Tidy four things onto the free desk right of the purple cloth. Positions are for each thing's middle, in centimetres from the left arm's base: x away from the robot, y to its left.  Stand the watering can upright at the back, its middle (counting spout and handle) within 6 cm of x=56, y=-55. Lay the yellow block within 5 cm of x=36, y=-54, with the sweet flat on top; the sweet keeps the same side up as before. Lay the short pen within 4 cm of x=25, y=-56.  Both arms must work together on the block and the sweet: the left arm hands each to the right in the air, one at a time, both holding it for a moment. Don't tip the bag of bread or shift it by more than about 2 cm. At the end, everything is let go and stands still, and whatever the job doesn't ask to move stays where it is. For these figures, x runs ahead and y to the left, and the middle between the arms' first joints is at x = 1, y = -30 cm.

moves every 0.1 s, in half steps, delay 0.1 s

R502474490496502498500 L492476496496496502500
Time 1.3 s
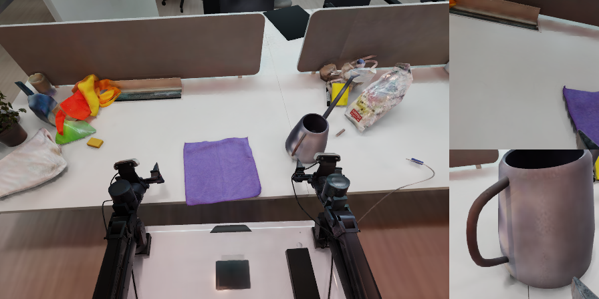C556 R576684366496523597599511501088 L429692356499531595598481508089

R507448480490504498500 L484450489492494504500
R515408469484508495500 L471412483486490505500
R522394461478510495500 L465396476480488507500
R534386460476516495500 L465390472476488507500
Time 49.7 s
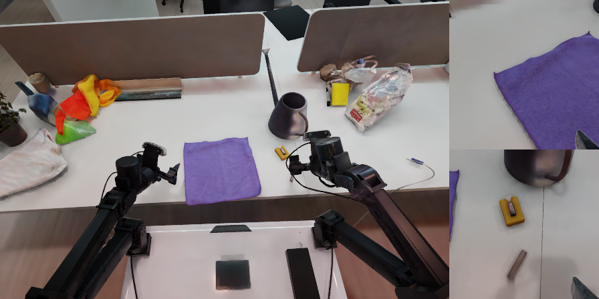C556 R567669359494568573599498511088 L448684357535549580591502459088

hold
hold
hold
hold
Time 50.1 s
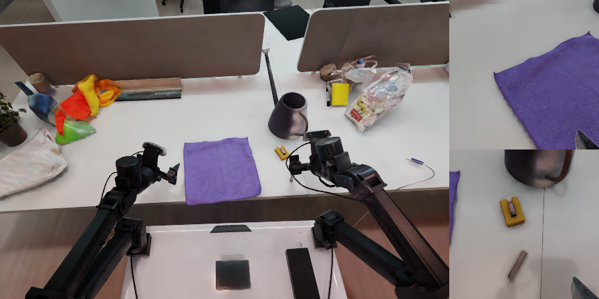C556 R567669359493567574599498511088 L448684357535549580591502459088

hold
hold
hold
hold
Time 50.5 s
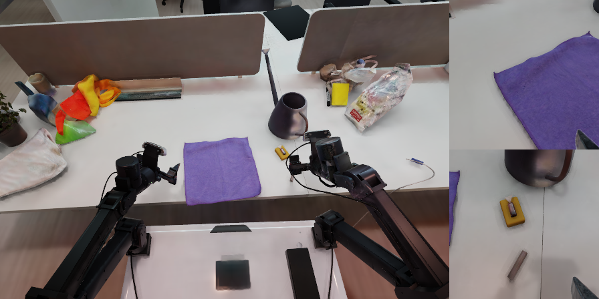C556 R567669359493567574599498511088 L448684357535549580591502459088

hold
hold
hold
hold
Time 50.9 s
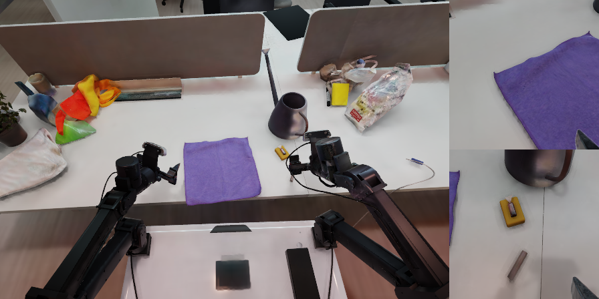C556 R567669359493567574599498511088 L448684357535549580591502459088

done
